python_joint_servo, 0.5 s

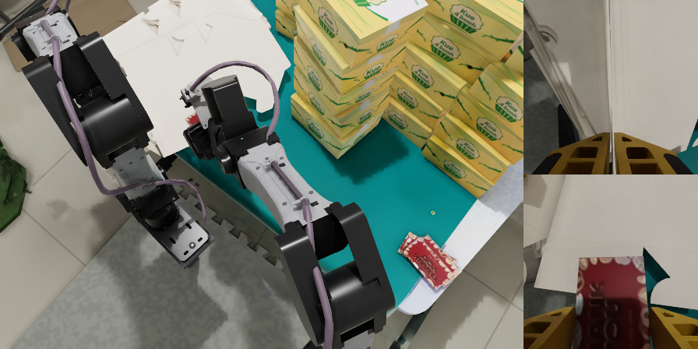R joints 69 114 79 -13 -7 -8, 166 267 109, 11 68 -73, 99 -17 -1, 46. L joints 79 83 52 -62 20 8, 95 433 91, 32 -10 -94, 90 -29 34, 1. Camera -65 -103 879, 28 28 -92, 70 -71 0
right.servo_j([1.205, 1.983, 1.382, -0.227, -0.130, -0.141])
right.gripper.move(0.046)
left.servo_j([1.380, 1.447, 0.908, -1.083, 0.350, 0.133])
left.gripper.move(0.001)

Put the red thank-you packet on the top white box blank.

right.servo_j([1.221, 2.069, 1.501, -0.252, -0.113, -0.134])
right.gripper.move(0.040)
left.servo_j([1.379, 1.446, 0.907, -1.083, 0.350, 0.133])
left.gripper.move(0.000)
